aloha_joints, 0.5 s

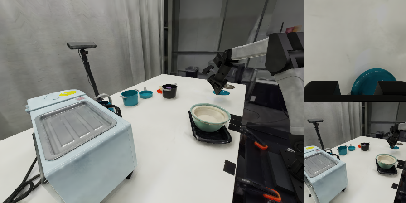R joints -52 127 113 -53 -4 -35, 292 -396 70, 29 -26 -92, -31 -94 17, 16. Camera 265 423 388, 50 -73 -46, -84 -54 -5
[-0.908, 2.224, 1.974, -0.932, -0.066, -0.607, 0.21]

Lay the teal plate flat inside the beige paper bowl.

[-0.895, 2.168, 2.012, -0.930, -0.053, -0.585, 0.02]
